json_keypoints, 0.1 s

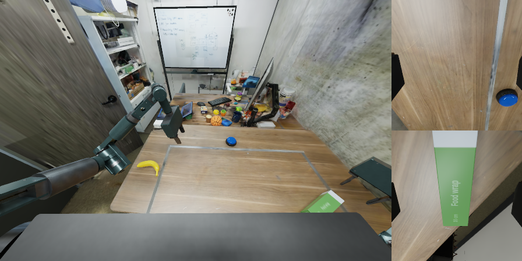R 260 -718 173, -10 21 -97, -91 -42 1, 80. L 533 90 254, -3 -24 -97, 99 -16 0, 80. Base. Camera 106 0 721, 71 0 -70, 0 -100 -1
{"right": {"points": [272.2, -742.4, 289.6, 305.1, -696.6, 172.5, 214.7, -738.8, 173.2]}, "left": {"points": [536.9, 118.8, 370.8, 582.2, 82.7, 254.4, 483.5, 98.3, 254.0]}, "base": [0.0, 0.0, 0.000]}

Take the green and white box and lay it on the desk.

{"done": true}
